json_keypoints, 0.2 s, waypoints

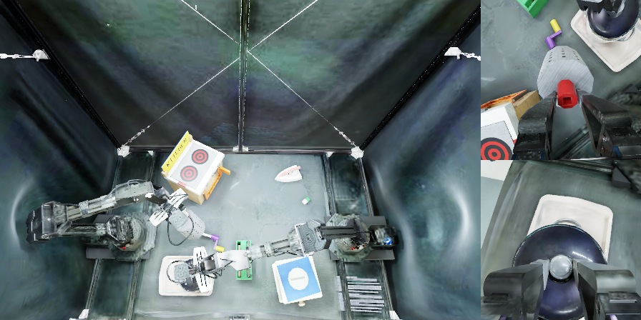R -155 182 101, -13 53 -84, 97 24 0, 25. L 37 227 208, -18 -32 -93, -74 67 -9, 26. Camera -219 12 1231, 44 -1 -90, 1 -100 1
{"right": {"points": [-139.2, 118.4, 201.4, -176.8, 177.1, 101.2, -133.2, 187.6, 101.1]}, "left": {"points": [59.3, 265.3, 319.1, 20.5, 241.9, 205.7, 54.3, 211.3, 209.7]}}

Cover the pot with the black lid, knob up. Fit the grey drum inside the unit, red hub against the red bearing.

{"right": {"points": [-138.5, 118.3, 216.7, -164.3, 183.7, 119.0, -144.9, 188.3, 118.9]}, "left": {"points": [70.1, 249.0, 337.0, 37.0, 191.0, 236.9, 53.9, 180.6, 239.3]}}
